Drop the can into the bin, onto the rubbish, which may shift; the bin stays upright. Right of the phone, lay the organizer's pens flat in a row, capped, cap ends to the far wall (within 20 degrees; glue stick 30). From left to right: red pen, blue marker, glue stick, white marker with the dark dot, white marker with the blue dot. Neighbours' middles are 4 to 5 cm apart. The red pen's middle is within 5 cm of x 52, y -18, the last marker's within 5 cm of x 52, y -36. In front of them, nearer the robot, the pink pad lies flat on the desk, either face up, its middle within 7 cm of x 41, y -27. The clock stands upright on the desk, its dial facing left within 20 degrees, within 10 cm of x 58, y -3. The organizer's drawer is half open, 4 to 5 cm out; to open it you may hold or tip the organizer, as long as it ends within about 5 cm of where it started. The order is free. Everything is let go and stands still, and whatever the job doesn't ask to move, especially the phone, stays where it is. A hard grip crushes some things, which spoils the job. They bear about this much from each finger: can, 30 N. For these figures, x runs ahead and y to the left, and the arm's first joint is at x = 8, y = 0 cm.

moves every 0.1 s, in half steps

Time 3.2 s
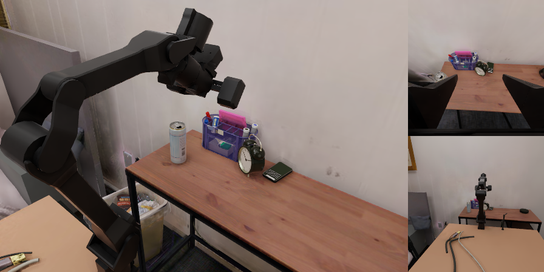C531 R508570418546562564581500441087

R506508506497496499500
R513516511492492498500
R530538529481480495491
R544552541473468490491
R562576557464456489489
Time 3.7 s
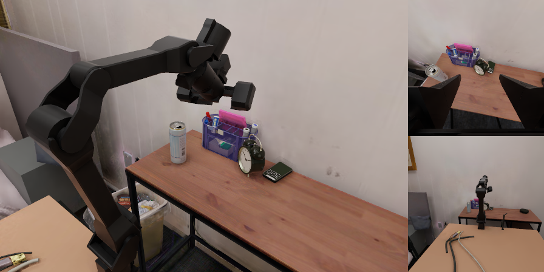C531 R515579424538569561589490456073

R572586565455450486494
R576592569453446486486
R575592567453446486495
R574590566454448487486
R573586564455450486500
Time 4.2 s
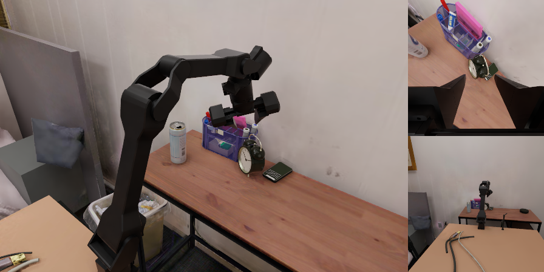C531 R533603441521588544596473508049

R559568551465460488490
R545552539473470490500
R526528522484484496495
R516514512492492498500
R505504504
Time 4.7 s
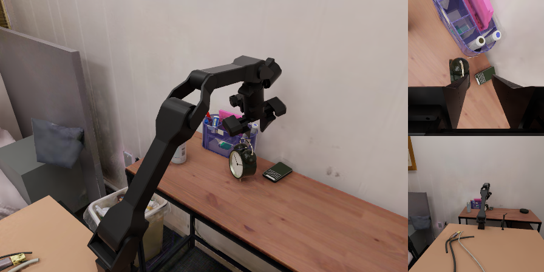C531 R541613447518593532591472531044

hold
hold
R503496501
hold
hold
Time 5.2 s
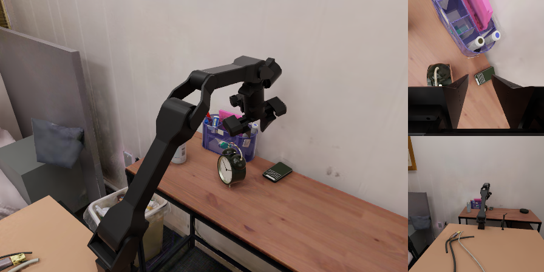C531 R541613448518593532591471531043

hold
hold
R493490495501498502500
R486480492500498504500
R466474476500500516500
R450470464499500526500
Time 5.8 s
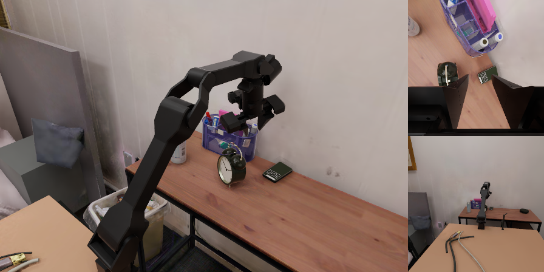C531 R537609445512594532592478532043

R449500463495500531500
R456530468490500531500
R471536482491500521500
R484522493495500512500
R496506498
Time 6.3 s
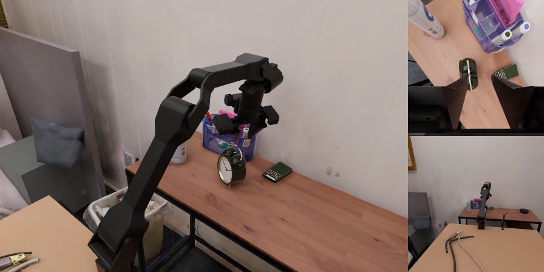C531 R529613439495596527595496532043

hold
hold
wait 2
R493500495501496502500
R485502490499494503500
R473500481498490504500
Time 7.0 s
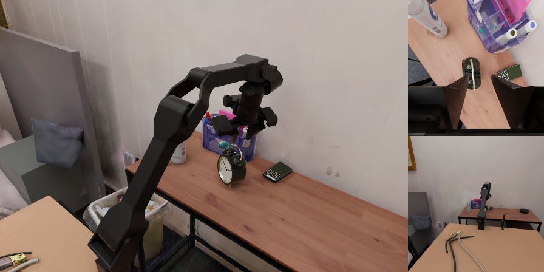C531 R527613437492596526594498534043

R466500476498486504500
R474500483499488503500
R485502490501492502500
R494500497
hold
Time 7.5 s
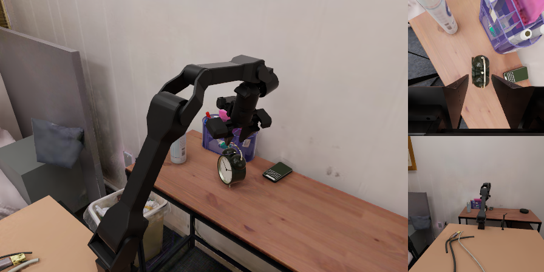C531 R522613434488596525591500541043

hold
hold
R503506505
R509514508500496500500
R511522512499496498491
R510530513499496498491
